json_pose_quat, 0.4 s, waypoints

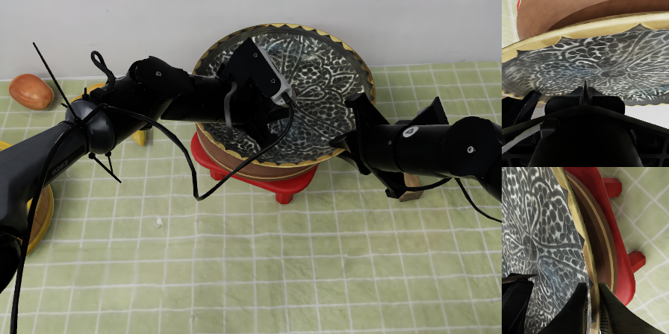R 341 -137 178, 54 45 -72, -57 -44 -70, 7. L 402 -58 190, 32 -76 -57, 92 40 -1, 5. Camera -11 -2 709, 52 -1 -86, -3 -100 -1
{"right": {"position": [0.341, -0.137, 0.178], "rotation": [0.343, -0.834, 0.404, -0.155], "gripper": 0.007}, "left": {"position": [0.402, -0.058, 0.190], "rotation": [0.387, 0.482, 0.742, -0.260], "gripper": 0.005}}

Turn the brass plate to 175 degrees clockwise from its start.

{"right": {"position": [0.320, -0.147, 0.196], "rotation": [0.335, -0.843, 0.389, -0.161], "gripper": 0.040}, "left": {"position": [0.401, -0.058, 0.190], "gripper": 0.000}}
